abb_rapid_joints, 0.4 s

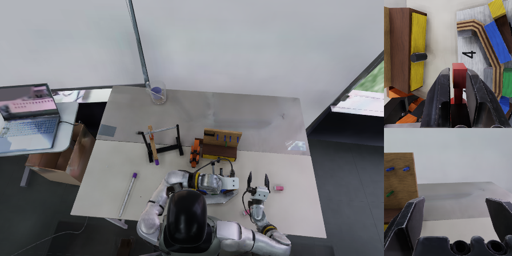R joints 18 -74 34 -5 49 -60 -34, 262 -300 148, 99 -12 9, -12 -99 0, 61. L joints -93 -7 -62 12 -75 87 29, 251 -142 113, 48 -30 -83, -87 -4 -49, 12. Camera -90 -17 1136, 51 2 -86, 4 -100 0
T_ROB_R: MoveAbsJ [18.2,-73.8,33.9,-4.9,48.6,-60.3,-34.2], vmax, fine, tool0;
T_ROB_R: g_MoveTo 60.5;
T_ROB_L: MoveAbsJ [-93.2,-6.6,-62.1,12.2,-74.5,86.6,29.2], vmax, fine, tool0;
T_ROB_L: g_MoveTo 11.9;

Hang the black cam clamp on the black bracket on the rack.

T_ROB_R: g_MoveTo 59.8;
T_ROB_L: MoveAbsJ [-94.2,-2.1,-74.0,5.5,-66.5,80.3,34.8], vmax, fine, tool0;
T_ROB_L: g_MoveTo 0.0;
